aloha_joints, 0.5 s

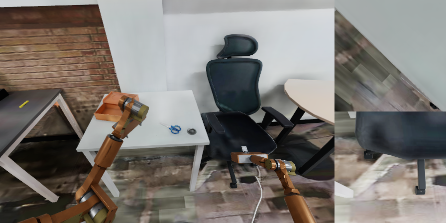R joints 116 -89 -69 -79 11 52 -8, 694 -418 -73, 67 1 -74, 3 -100 1, 84. L joints 28 115 -83 -82 24 114 -76, 679 200 160, 38 12 -92, 73 -65 22, 84. Base. Camera 163 -1 714, 77 3 -64, 2 -100 -2
[0.485, 2.008, -1.452, -1.425, 0.412, 1.988, -1.321, 1.00, 2.023, -1.554, -1.212, -1.379, 0.188, 0.899, -0.148, 1.00, 0.000, 0.000, 0.000]

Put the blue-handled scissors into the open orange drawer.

[0.485, 2.008, -1.452, -1.425, 0.412, 1.988, -1.321, 0.99, 2.023, -1.554, -1.212, -1.379, 0.188, 0.899, -0.148, 1.00, 0.024, -0.001, -0.043]
